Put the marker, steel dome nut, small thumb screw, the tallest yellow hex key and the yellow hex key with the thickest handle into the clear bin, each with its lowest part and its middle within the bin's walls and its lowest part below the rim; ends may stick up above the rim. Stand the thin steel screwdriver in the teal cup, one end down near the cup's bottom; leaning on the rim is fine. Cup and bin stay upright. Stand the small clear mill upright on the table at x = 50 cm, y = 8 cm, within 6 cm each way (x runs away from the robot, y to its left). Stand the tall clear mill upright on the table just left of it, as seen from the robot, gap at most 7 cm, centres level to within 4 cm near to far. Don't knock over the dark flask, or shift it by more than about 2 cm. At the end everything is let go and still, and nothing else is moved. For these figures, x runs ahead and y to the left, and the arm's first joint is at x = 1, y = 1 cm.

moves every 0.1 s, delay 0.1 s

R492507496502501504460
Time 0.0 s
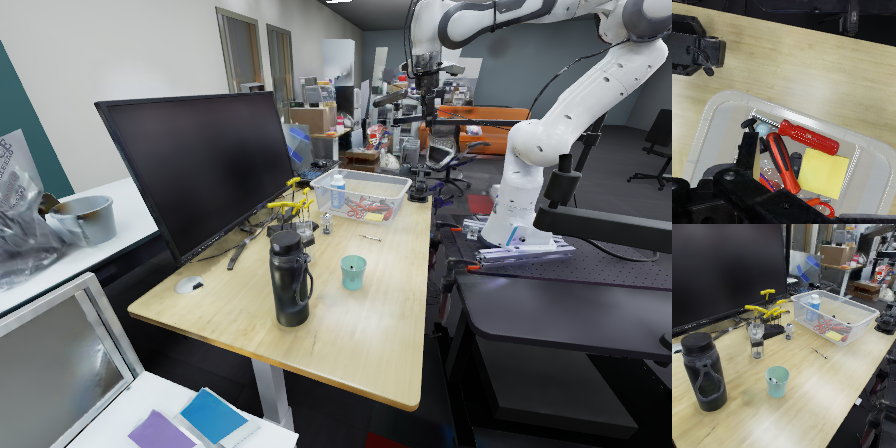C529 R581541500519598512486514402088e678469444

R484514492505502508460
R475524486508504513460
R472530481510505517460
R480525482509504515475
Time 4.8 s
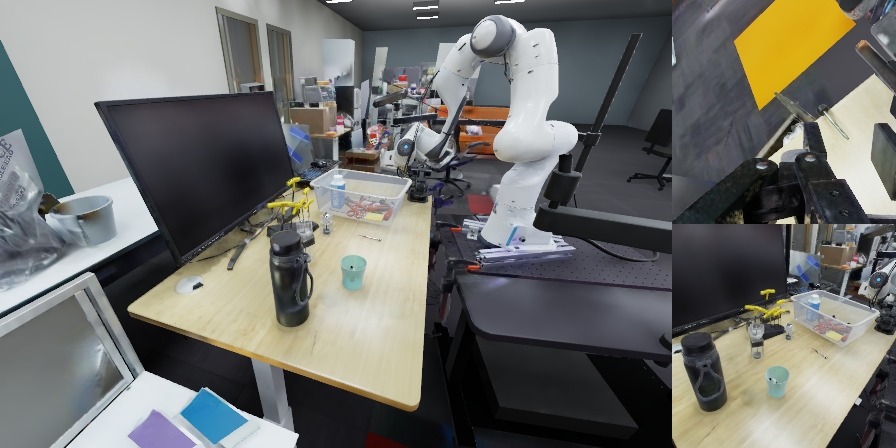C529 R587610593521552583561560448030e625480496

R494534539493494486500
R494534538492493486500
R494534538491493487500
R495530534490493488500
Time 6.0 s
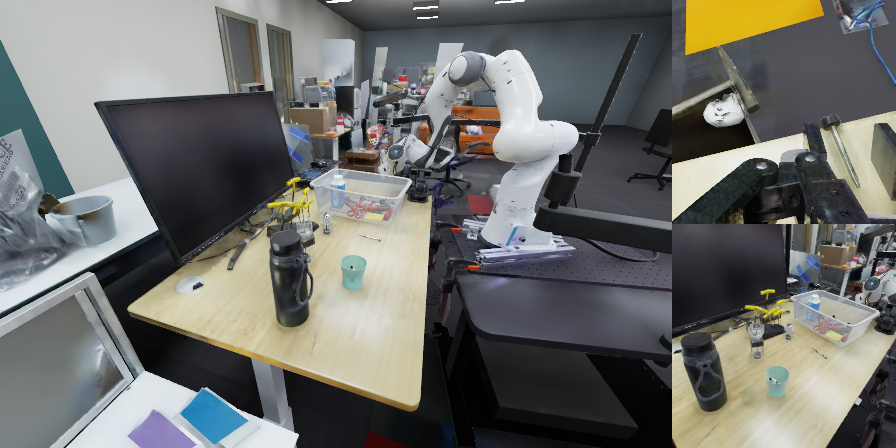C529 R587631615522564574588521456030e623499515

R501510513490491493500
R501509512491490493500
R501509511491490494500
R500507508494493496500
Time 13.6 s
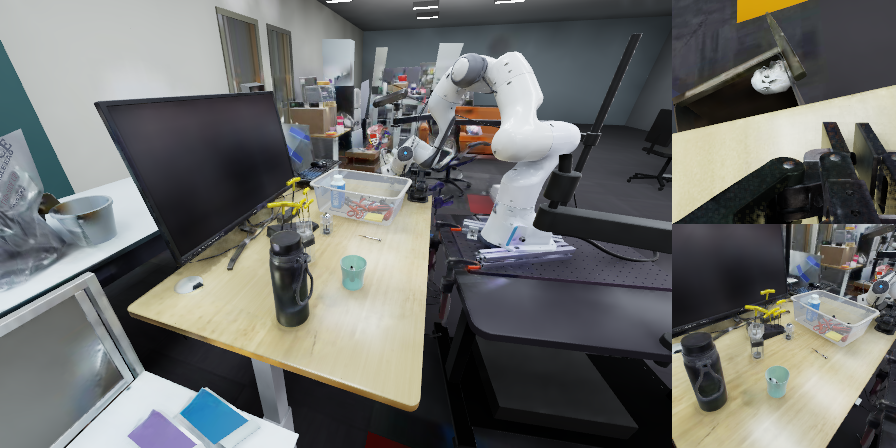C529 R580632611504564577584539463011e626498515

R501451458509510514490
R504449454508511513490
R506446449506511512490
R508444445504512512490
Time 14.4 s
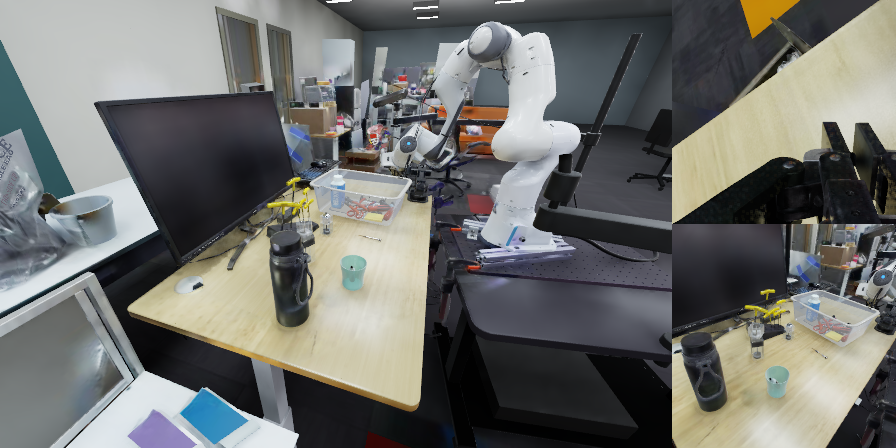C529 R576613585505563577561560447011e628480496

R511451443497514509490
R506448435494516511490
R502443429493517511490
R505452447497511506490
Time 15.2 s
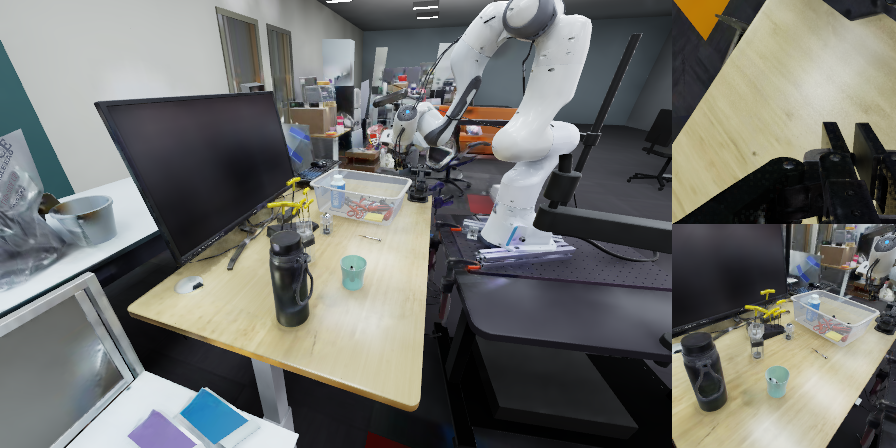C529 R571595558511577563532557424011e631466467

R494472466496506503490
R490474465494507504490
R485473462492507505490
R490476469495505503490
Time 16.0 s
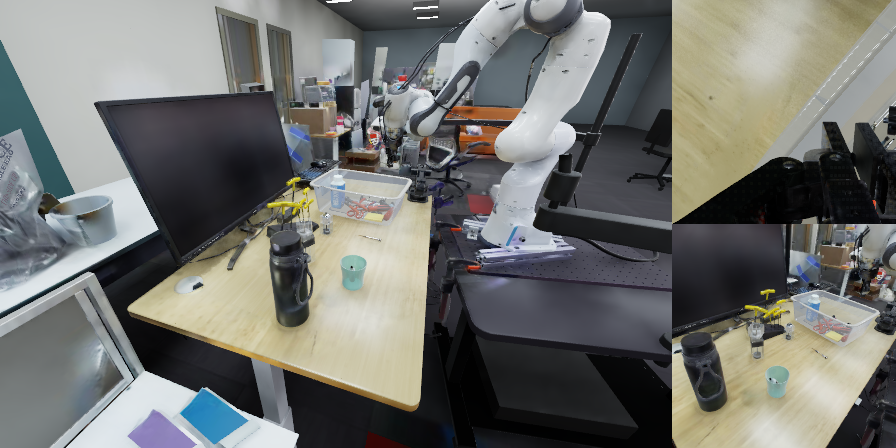C529 R558588540509589545515543411011e633465456

R472487463486507501490
R474492464486507500490
R475503463484507499490
R475512462482507498490
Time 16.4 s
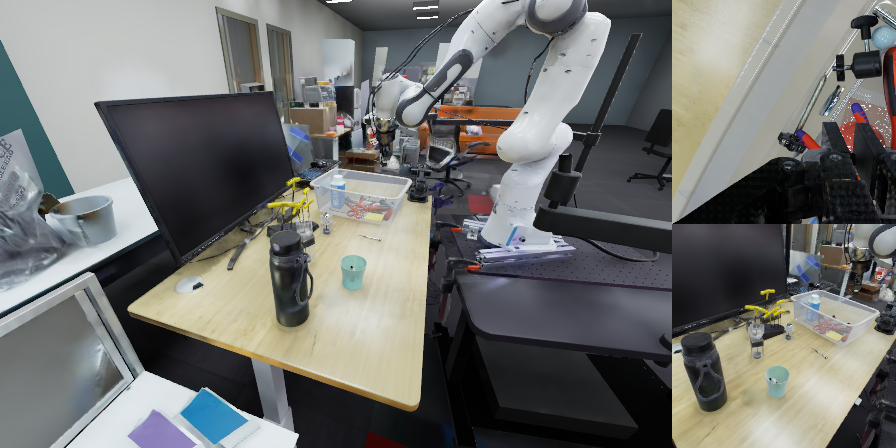C529 R549585530509594532507531405011e631465456

R479515467483506498490
R484524471483507497490
R489532473482509496490
R494530476484509495490
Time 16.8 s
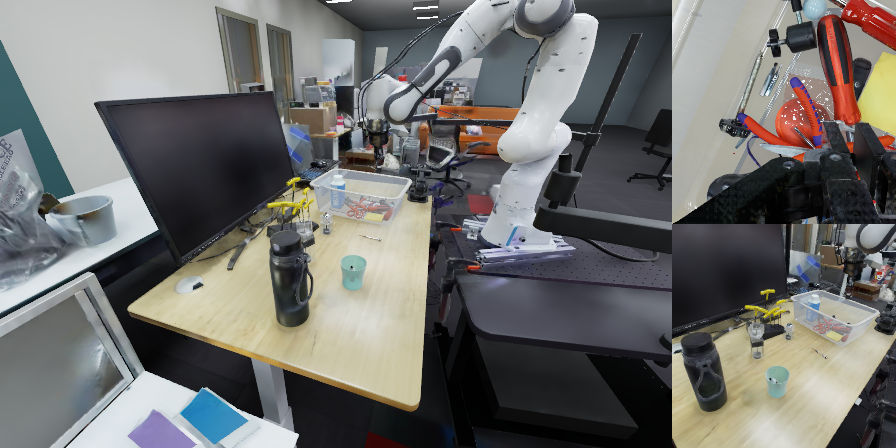C529 R544592521512598515500515401011e627467463

R496534478485510495490
R498537479485511494490
R500536480486512494490
R503538482487512493490e476518528
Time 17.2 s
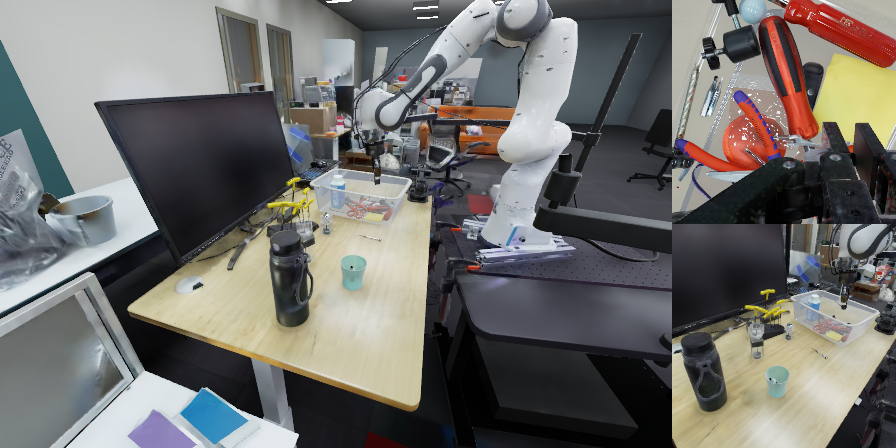C529 R544604516516599499492500400011e621471473

R505540484487513492490e475520528
R506540485487513492490
R505538485488512492490
R504533487490511492490
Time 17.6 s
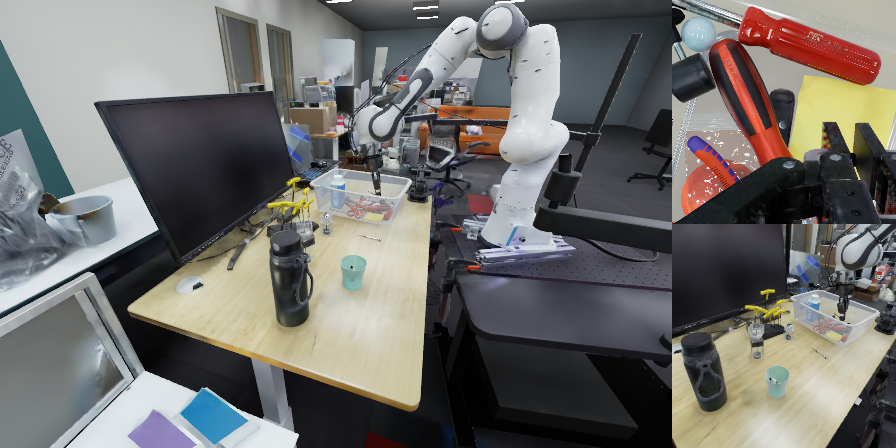C529 R546618513521597484480489403011e615477483

R503527488492509493490
R502520489493508493490
R501512490495506494490
R501507491496505495490
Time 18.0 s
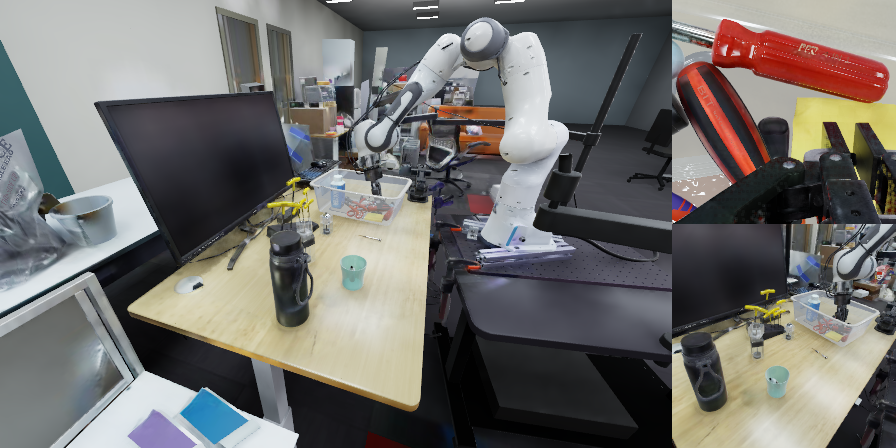C529 R548628512525594476472483405011e610483490

R501504492496505496490
R501502492497504496490
R501501492497504496490
R501501492497504496490
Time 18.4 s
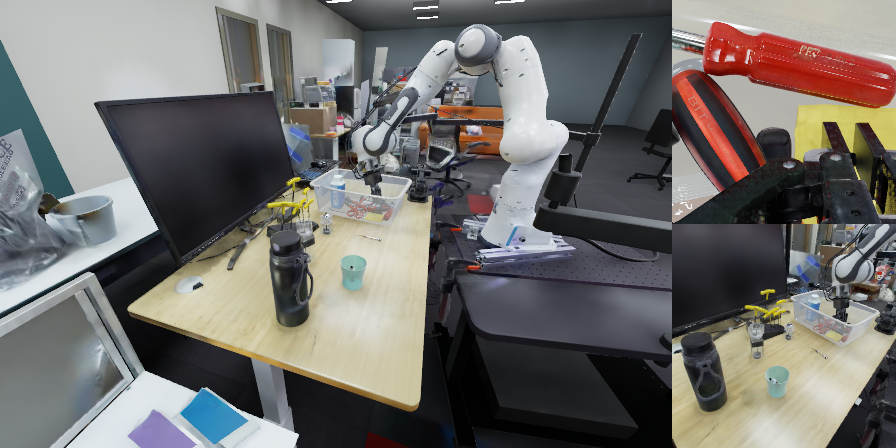C529 R548631511526593472469481407011e608486493

R501502491497504496490
R501500492498504496490
R501498493498503497490
R500495493499502497490
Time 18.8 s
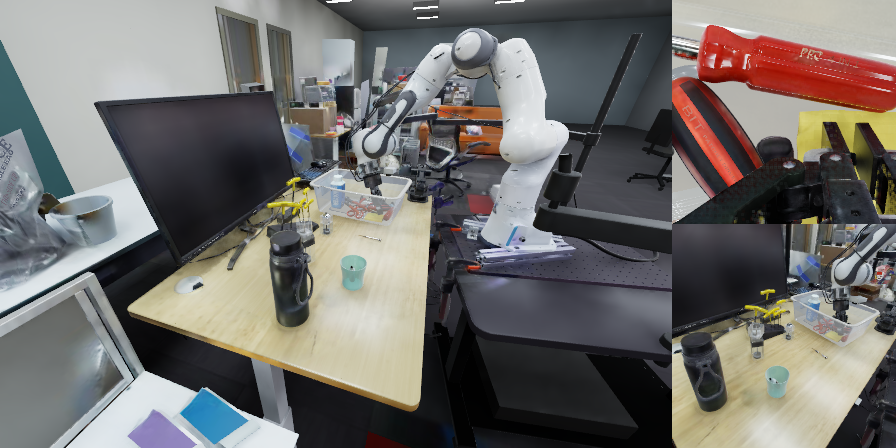C529 R549634511526592470467479408011e608488495

R499493493499502497514
R499492493499501497514
R500491493499501497514
R500492494499501498505
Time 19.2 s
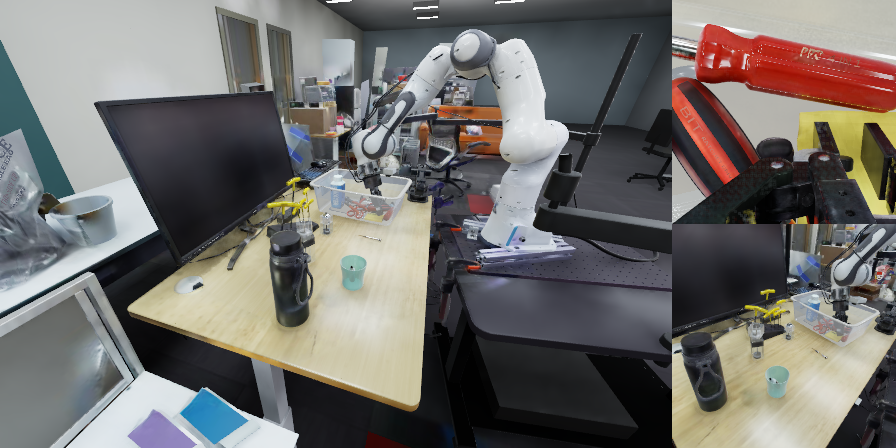C529 R549634510527591470467479408025e607488495

R500492494
R500492494
R500492494
R500492494
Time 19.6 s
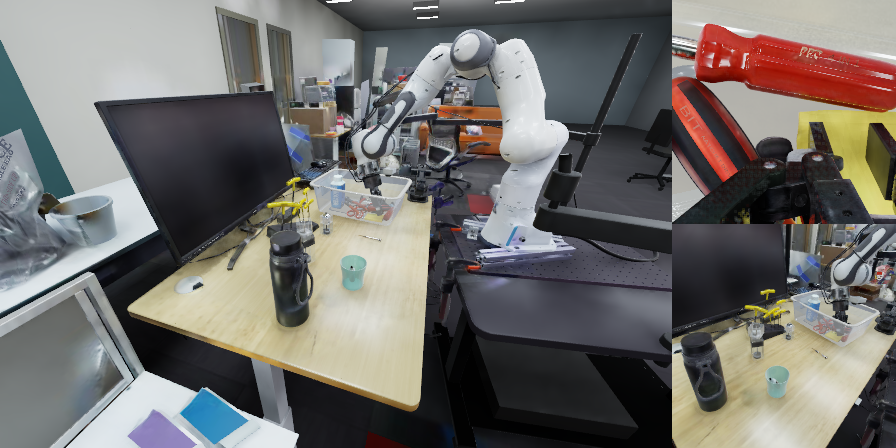C529 R549634510527591469466479408025e607488495

R500493495
R501494496
R502495498
R502495499
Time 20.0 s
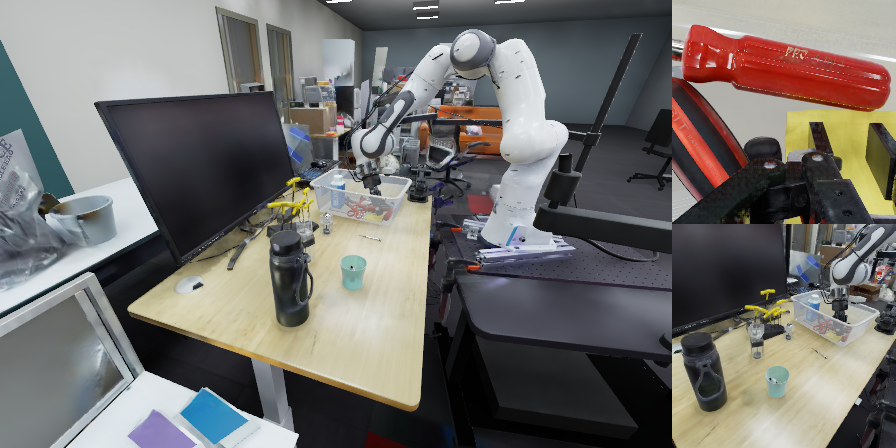C529 R548633509527591468466478408025e607488495

R503496500
R503496500
R503496499
R502495499
R502495499
R502495499
R502495499
R502496499
R502496499
R502496500
R502496500
R502496500
R502496500
R502496500
R502496500
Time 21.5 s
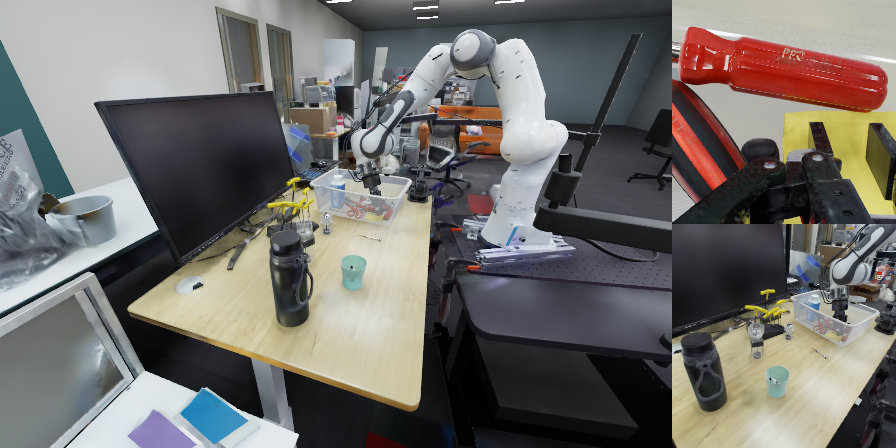C529 R548633509528591468466478409025e607488494

R502497500
R503498500
R503500499
R503501499
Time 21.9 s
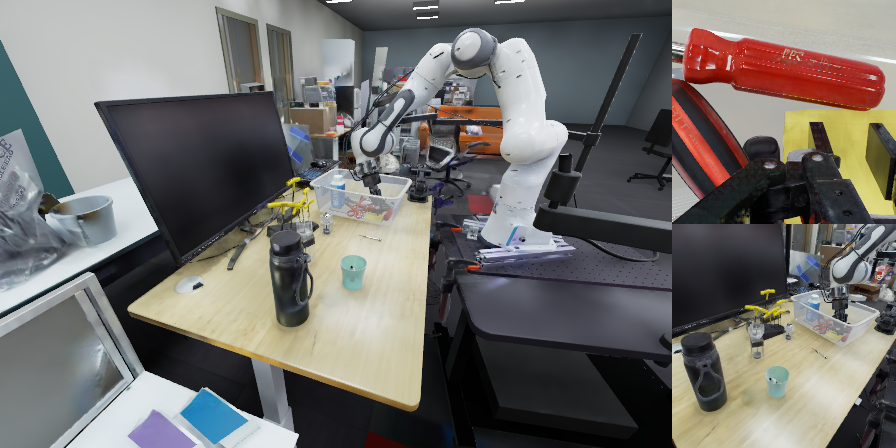C529 R548632509528591469466479409025e607488494

R503502498
R503502498
R503502498
R503502498
R503502498
R500488500
R498475502
R487457507504504501500
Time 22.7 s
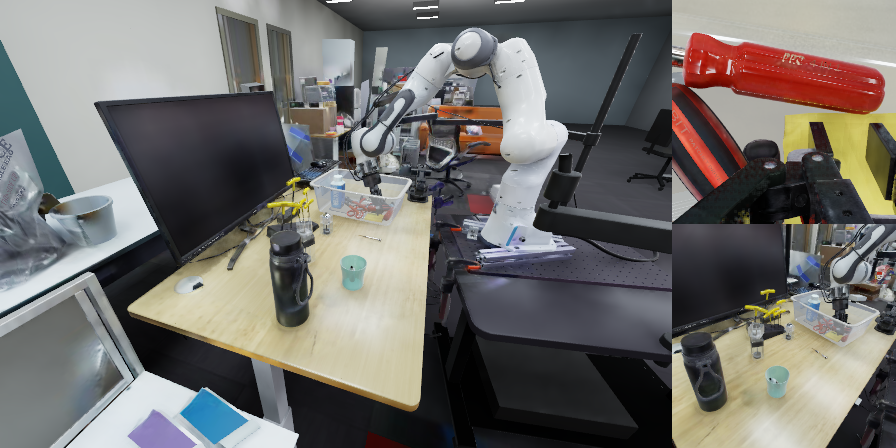C529 R548630509528591468465479409025e608486492

R477444510508508503500
R465437512512512505500
R458435511514515506500
R451441509513517507523
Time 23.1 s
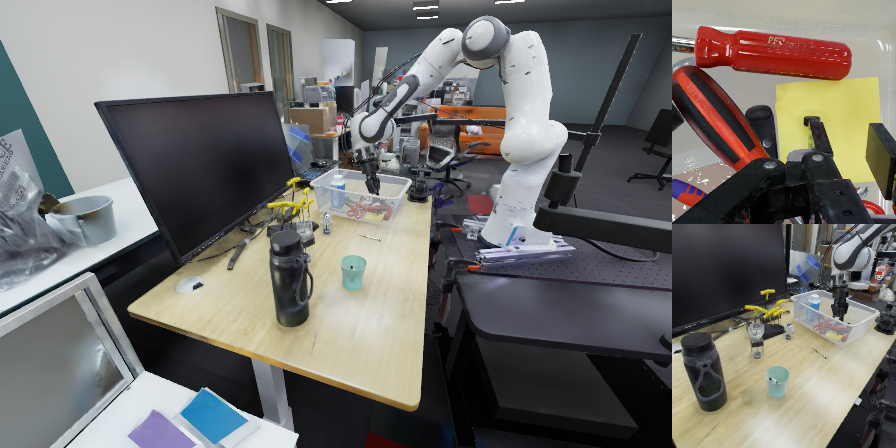C529 R541614513521595475456487411025e611480485

R446448508512519508523
R446463507509518507522
R446475507506517507509
R446484506504515507500
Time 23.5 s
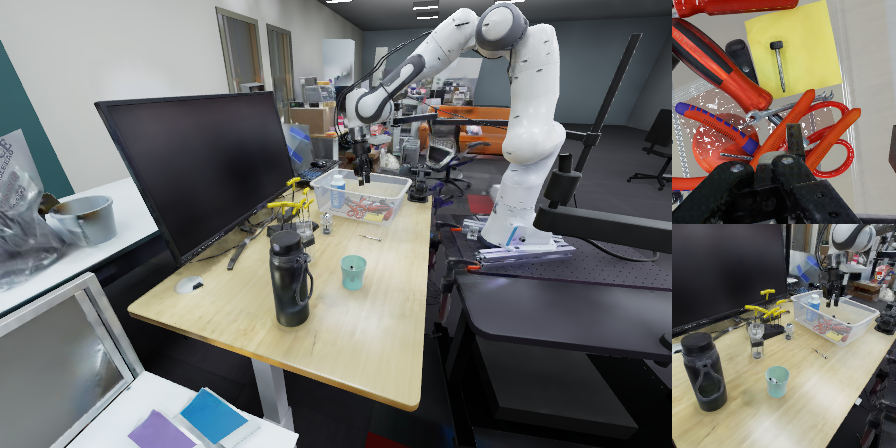C529 R527598513511598484440494420048e614475478

R445491506503515508500
R442495506502515508500
R440499505501515508500
R453503506500510506500
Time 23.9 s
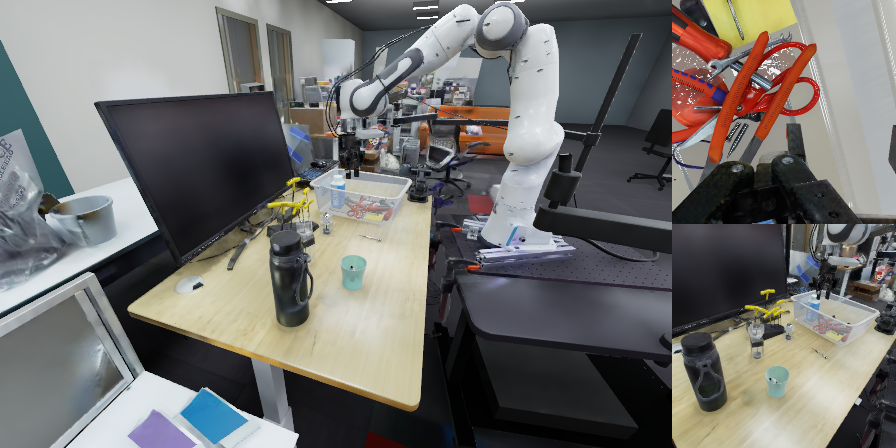C529 R514593513502599488429493430048e612476478

R456506506499509505500
R459508507499509505500
R459508507499509505500
R461508506498508505500
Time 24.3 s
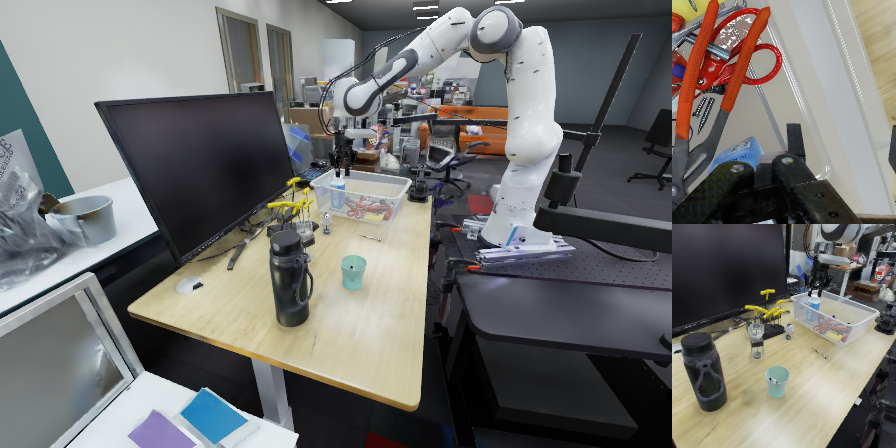C529 R504592513497599488424490436048e609478479

R465508506498507504500
R469508506499506504500e482515508
R473508507499505504500e484514507
R475507507499504503500
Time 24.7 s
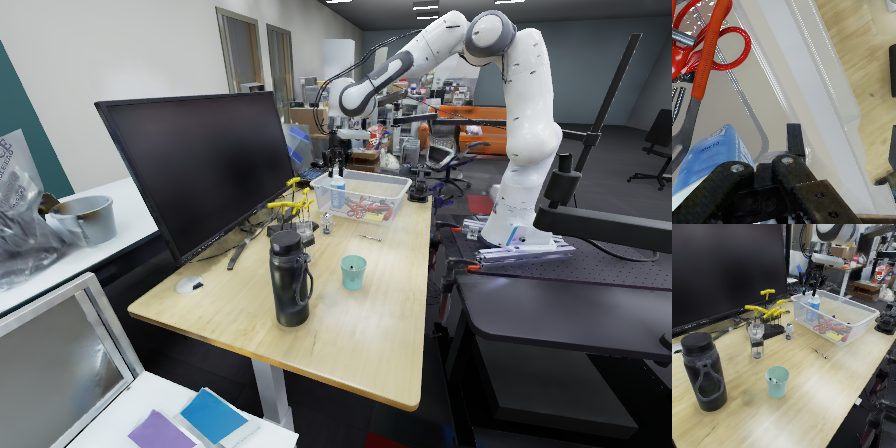C529 R498592512493599488420487441048e606480480

R477507506499504503500
R477507507499504503500
R477508507499504503500
R480509507499503502500
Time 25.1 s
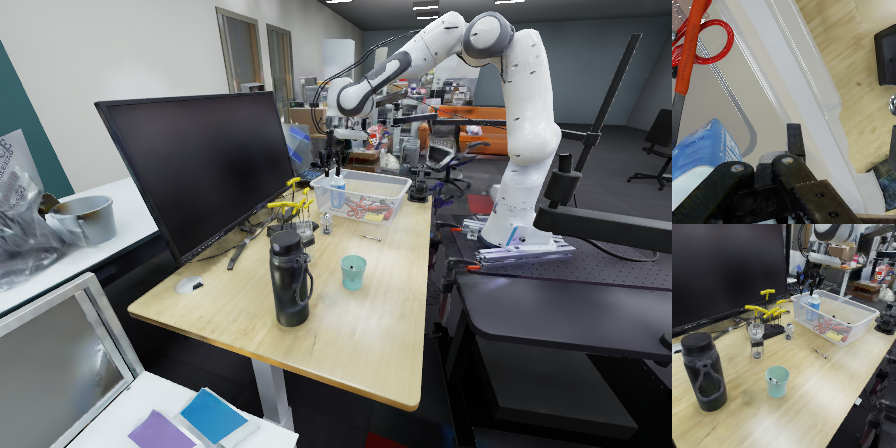C529 R495592512491599488419486444048e605481479

R482509507
R484509508
R486509508
R487509508
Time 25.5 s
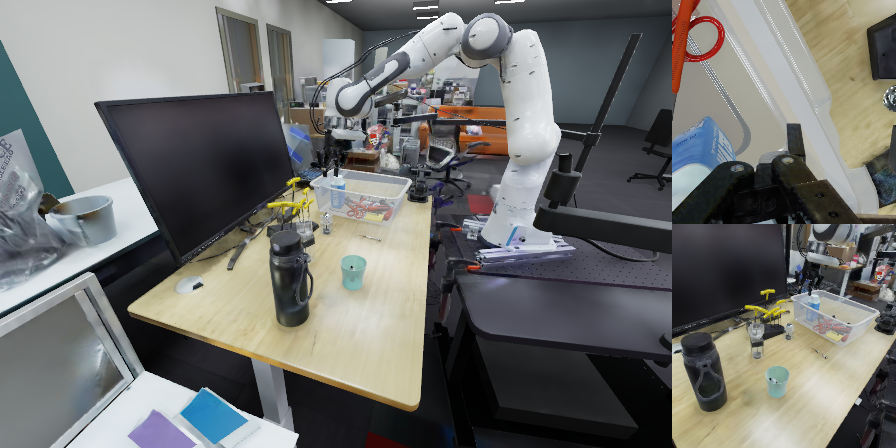C529 R494592512490599488418485445048e604481480

R488509508
R488508508
R488508507
R487508507
R487508507
R488508507
R488508507
R488509507
R488509507
R488509507
R488508507
R488508507
R489508507
R490507506
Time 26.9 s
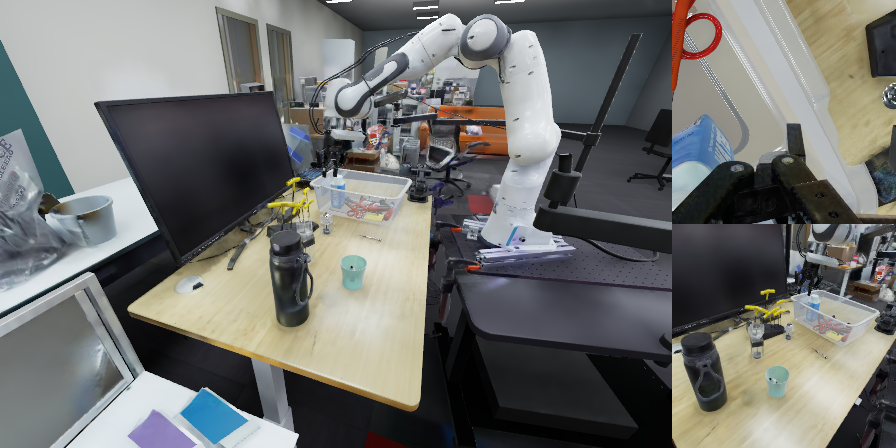C529 R493593512490599488418485445048e603482480

R491506506
R493505505
R495503504
R498501502
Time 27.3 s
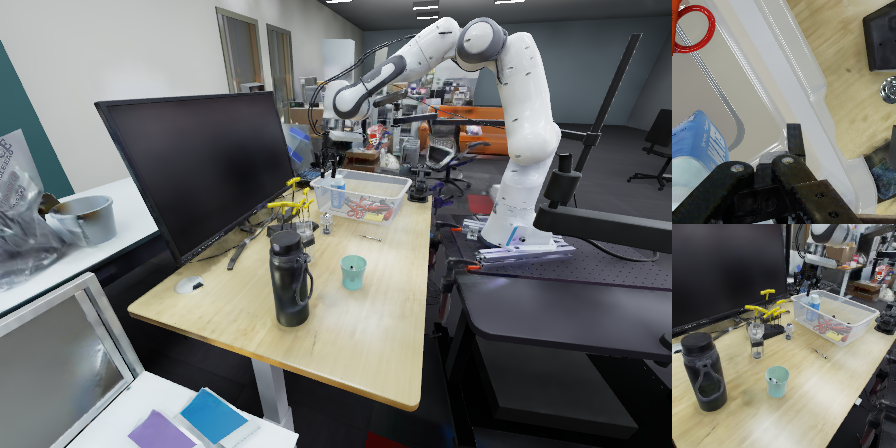C529 R491594513489599487418484445048e602484481

hold
hold
hold
hold
R499498501500505500460
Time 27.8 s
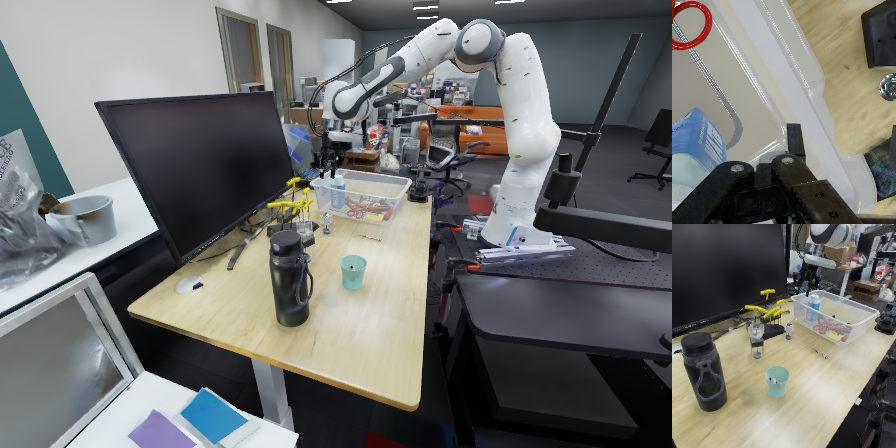C529 R491594513489599487418484446048e601484482

R498497501499509500460
R495495502498516500460
R493494502497521501470
R492494501496524501485
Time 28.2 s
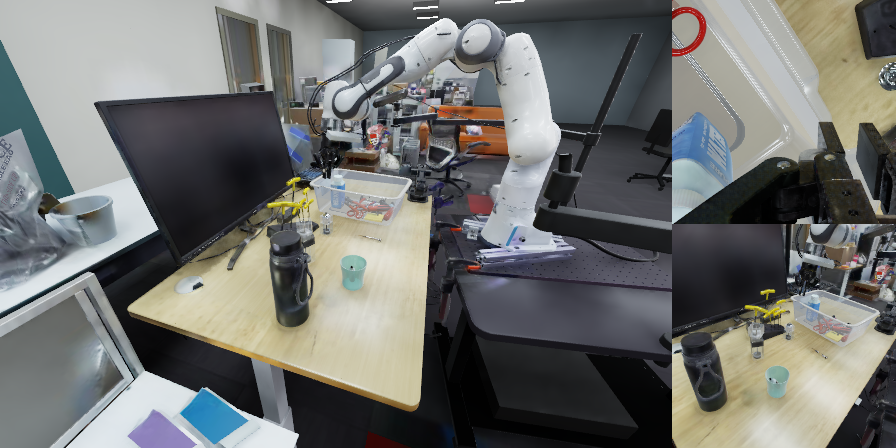C529 R489593514487598487411483458006e601484482

R492494501495525501494
R492494501494526500500
R491494501494526500500
R490495502493526500500
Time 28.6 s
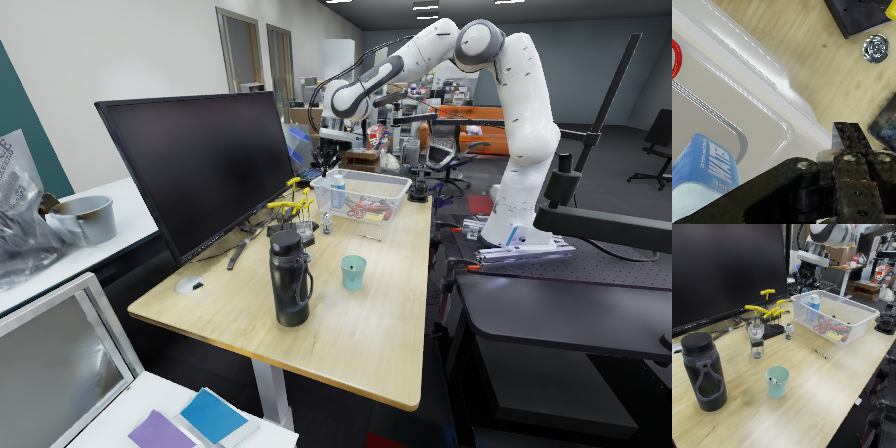C529 R487592515483598486403481484000e601484481

R488496502493526501500
R488498502493526501500
R487499502493526500500
R486501502492526500500
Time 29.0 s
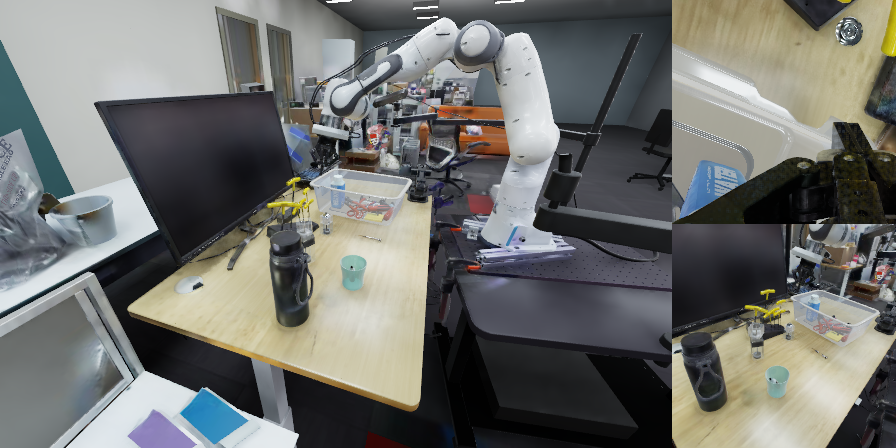C529 R484591515479597485403481512000e600485481

R485501502492526500500
R485502503491526500500
R485502503491526500500
R485502504491526500500
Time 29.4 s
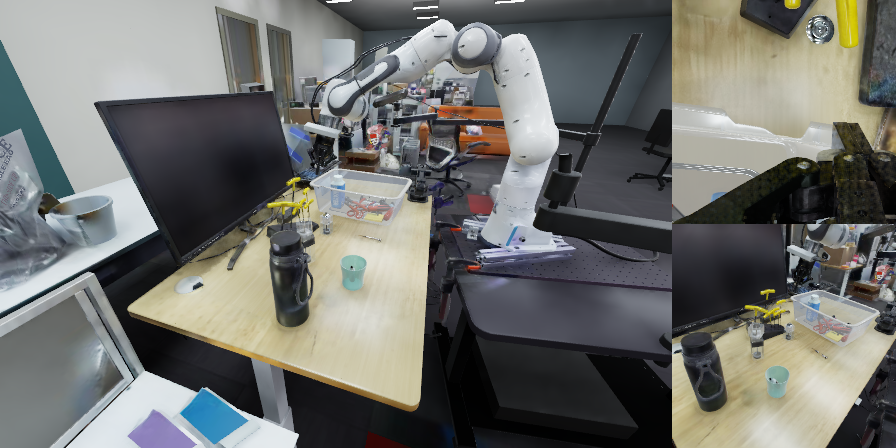C529 R480591516475596484410483539000e598486480

R484501504491526500500
R484501503491526500500
R484502503490526500500
R484502503490525500500
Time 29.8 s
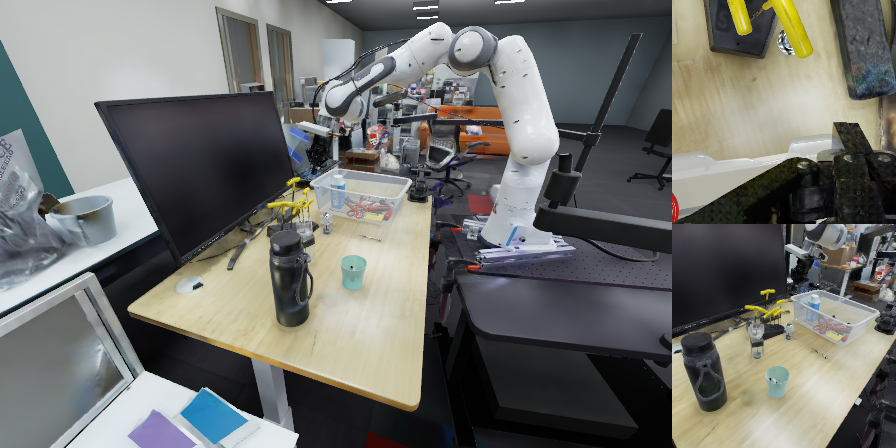C529 R476591517471594482424488564000e596488481

R484503503490525500500
R484503503489525499500
R484504502489525499500
R483505501489525499500
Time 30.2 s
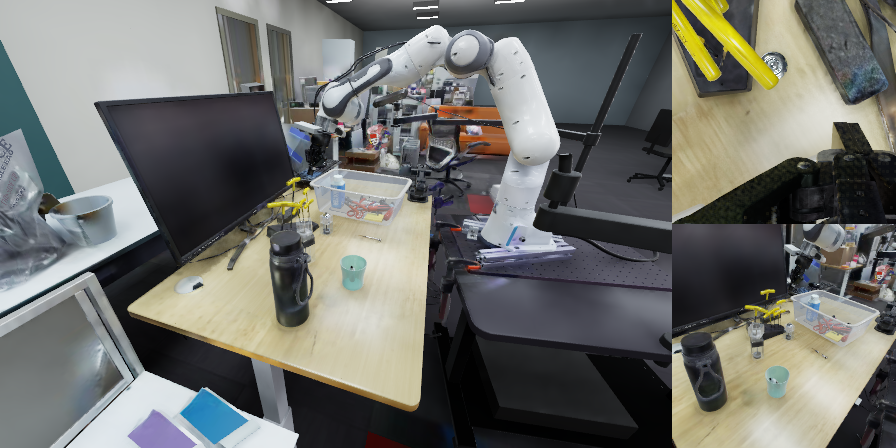C529 R472591517467592481443497582000e594490481

R483506501489525499500
R483507500488525498500
R483508499488525498500
R482510498488524498500
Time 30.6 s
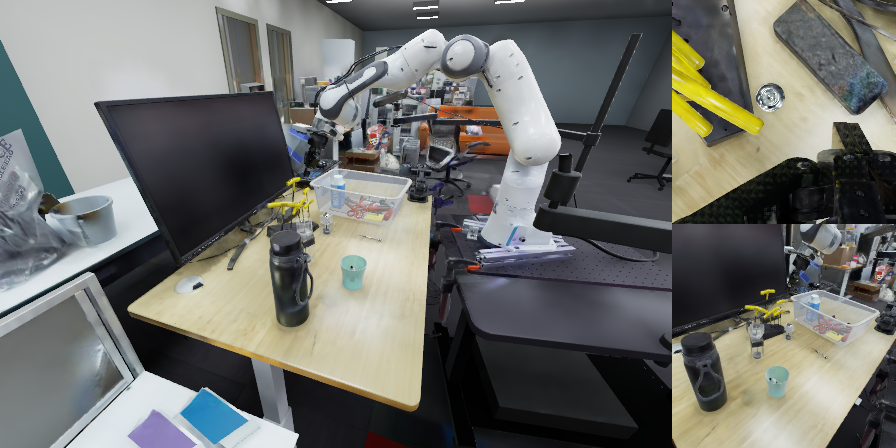C529 R467593516464591479466508594000e592492481

R482511496488524498500
R482516492487524497500
R481520489487524496500
R481526486486523494500
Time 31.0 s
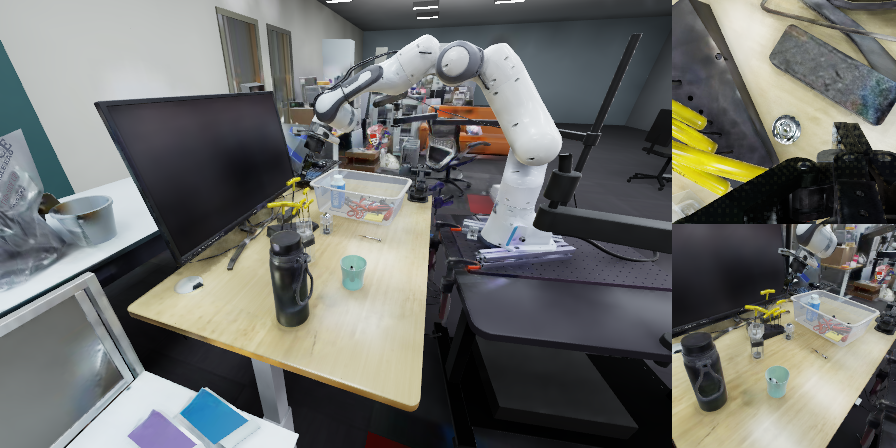C529 R463597513462589477491522597000e588496480

R481531484486522493500
R485535486487517491500
R490537488487512490500
R495540490487507488500
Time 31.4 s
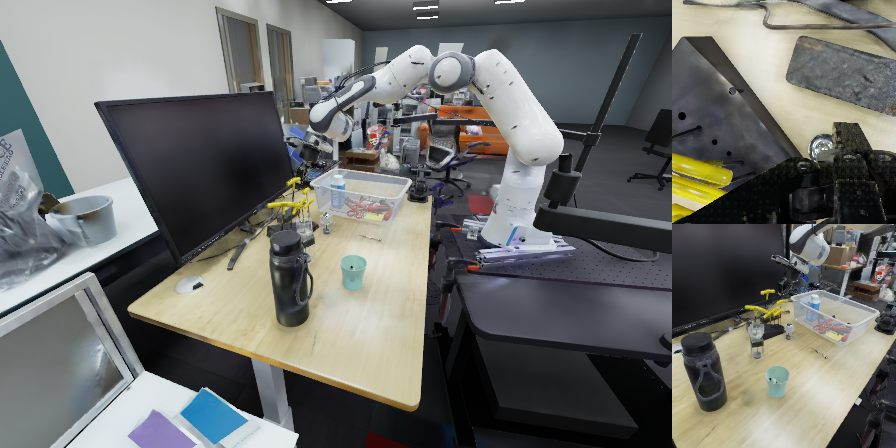C529 R459607508465589472512533594000e583504480

R497541492487505487500e476547503
R498542492488503487500e477551503
R497542491489502488500
R497541488491500489500
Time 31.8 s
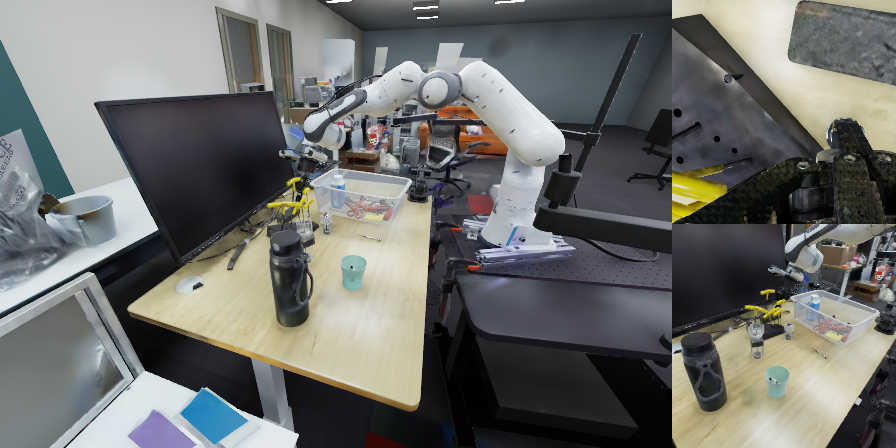C529 R460619504476590463521542588000e577515481

R498537488492499491500
R498526493495499493500
R500520495497498495500
R501515496498498496500
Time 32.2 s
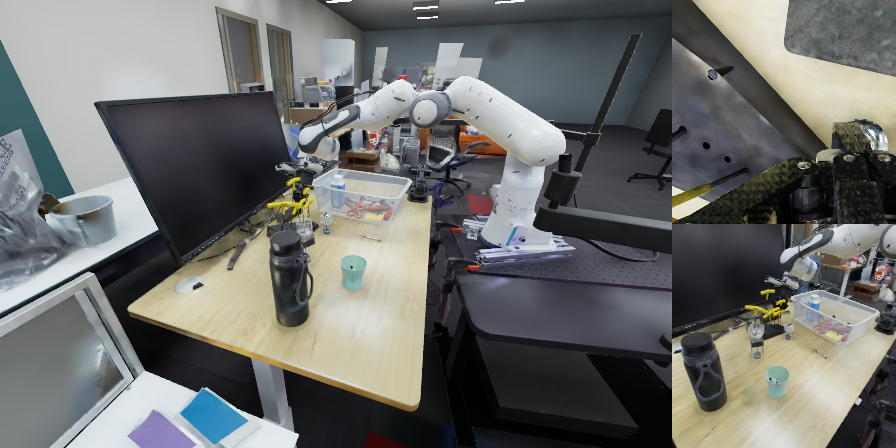C529 R460630500484589457523546586000e573527481

R503513496499497496500e493520494
R504511498499498496500e494517493
R503509497500497497500
R502507496500497499500
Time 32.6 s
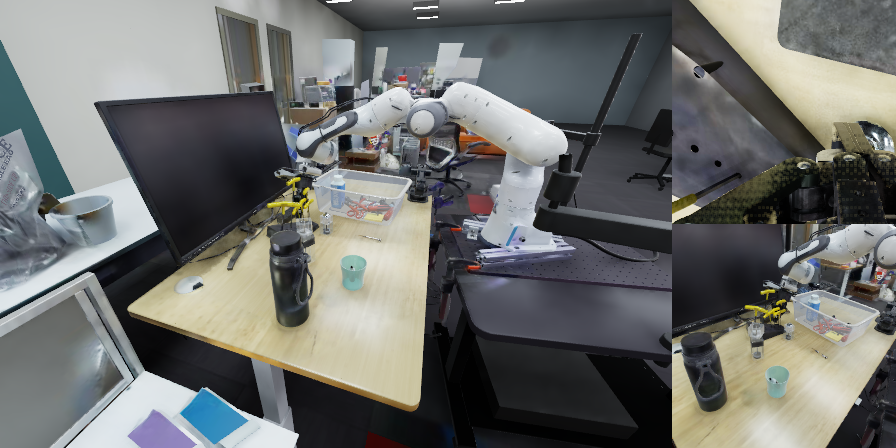C529 R461634498488589456523545586000e572531480

R502507496499496500500
R504506497499496500500
R505506498499496500500
R505505499499496500500
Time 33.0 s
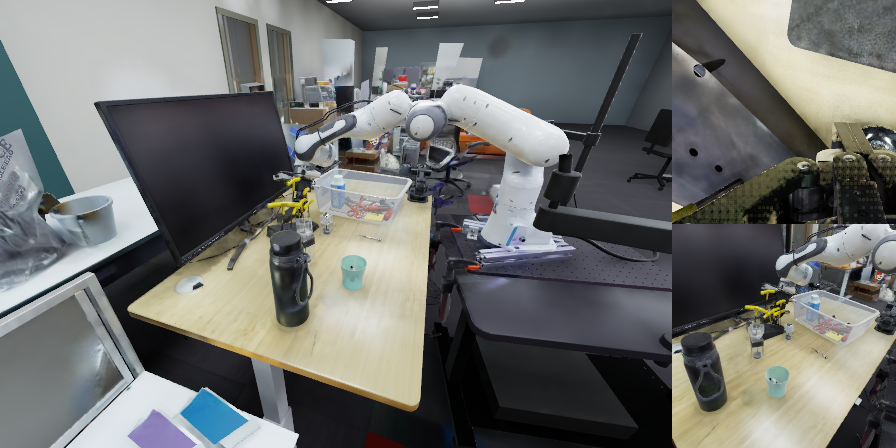C529 R461636496490589456521545587000e571533479

R504504501499497500500
R504502502
R503501503
R503500503
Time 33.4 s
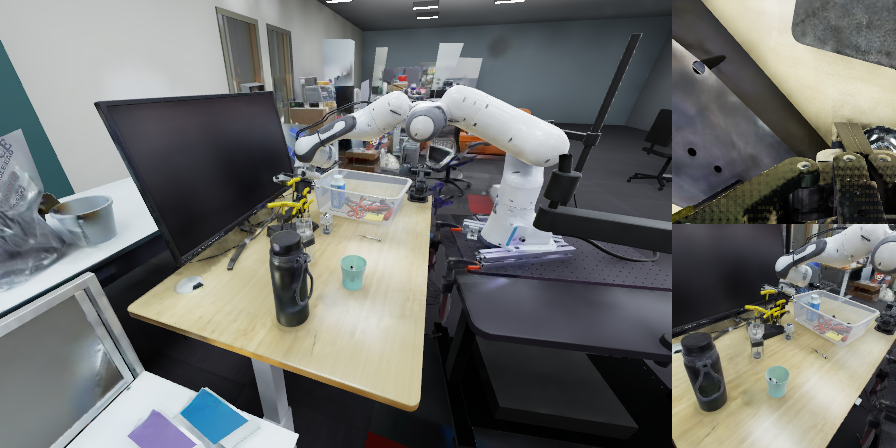C529 R461637495490589456521545587000e571533478

R503500503
R503500503
R503501503
R503501503
R503501503
R502501502
R502501502
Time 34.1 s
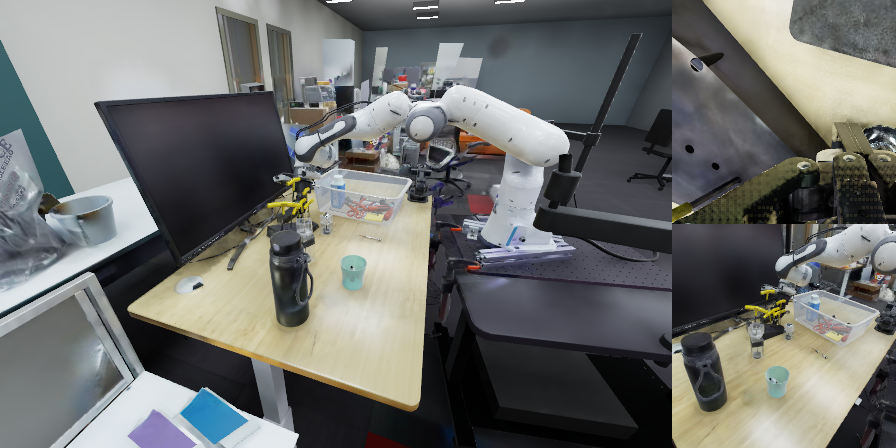C529 R462637496490589456520545587000e571534479

R502502502
R502504502
R502505502
R502505503
R502505503
R503505504
R503505505501499500500
R503505506e498504495
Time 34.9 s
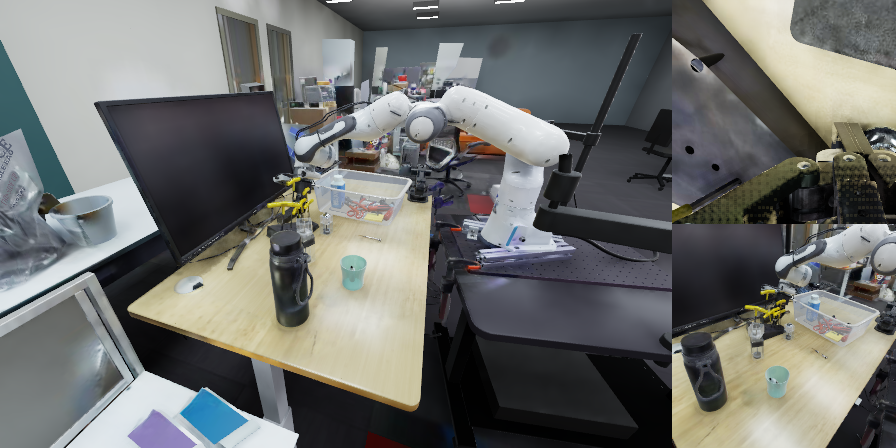C529 R462637496491589456520545587000e571534478

R503505507
R503505507502499500500
R502505506502499500500
R502505506502499500500
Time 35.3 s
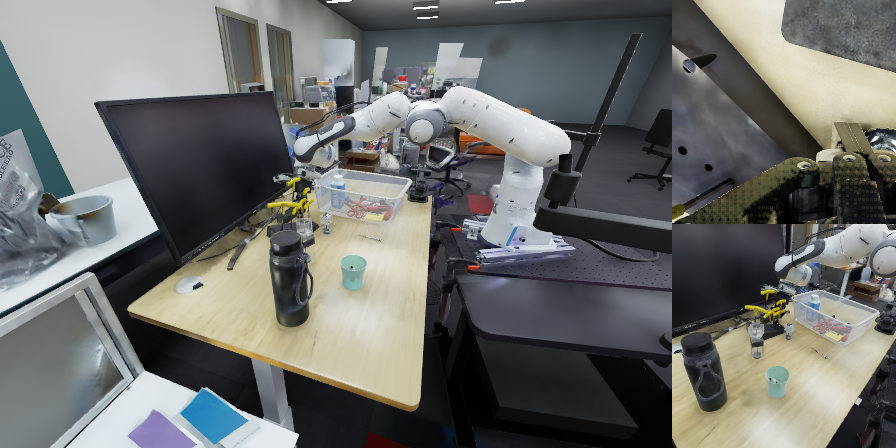C529 R462637497491590458520543588000e570534477

R502505507502499500500
R502505508503499500500
R502505508503499500500
R502505509503500499500
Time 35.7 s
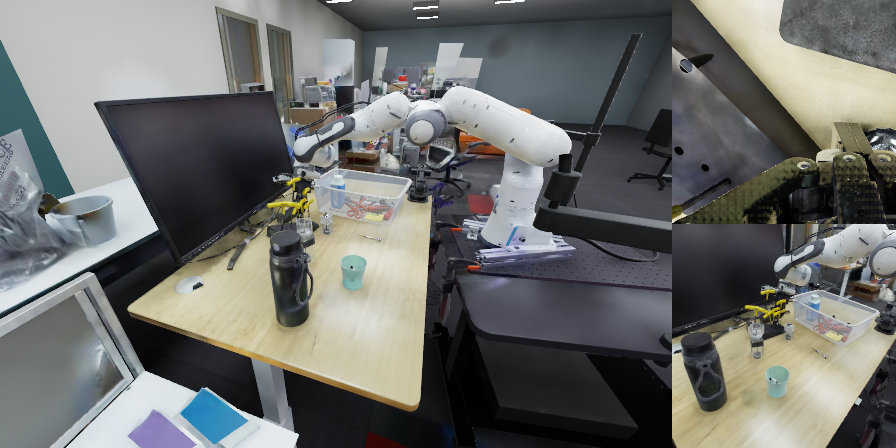C529 R462637497492591460520541589000e570534476

R502505509503500499500
R502505510504500499500e498504494
R502505510504500499500e497504493
R502505508504500499500
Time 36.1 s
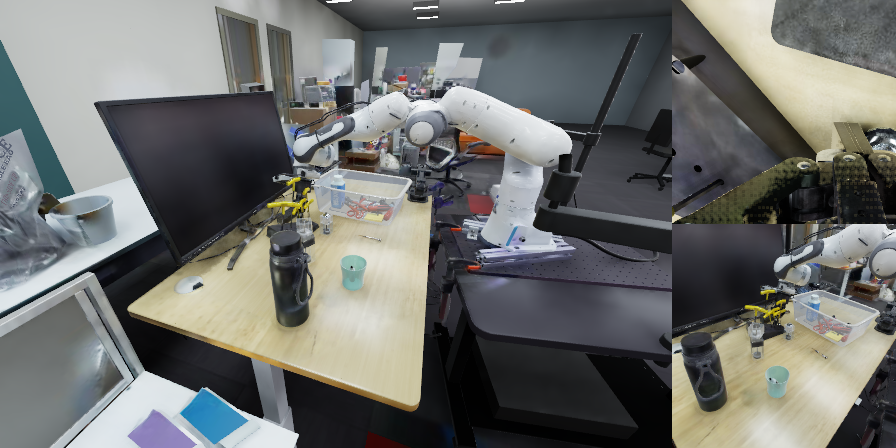C529 R462637499492592463520538590000e570534475

R502505506
R503505506
R503504506
R503504506
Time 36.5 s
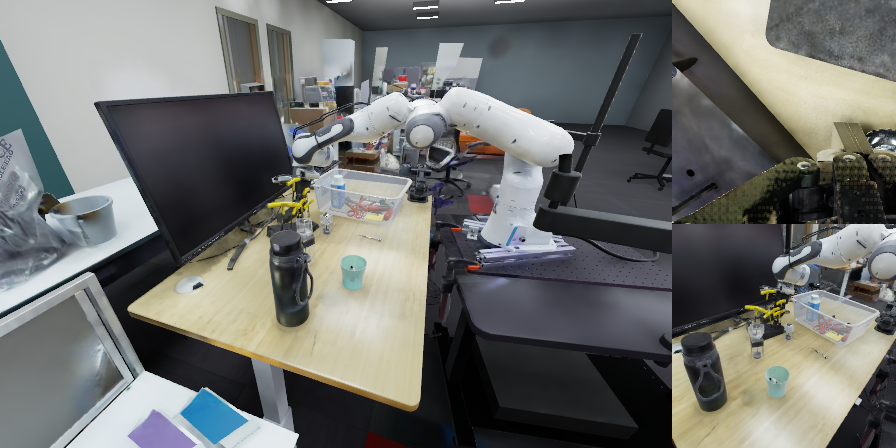C529 R462637499493593465519536591000e569534473

R502499507
R501494507500502501500
R499489510500504503500
R497484513500507504500
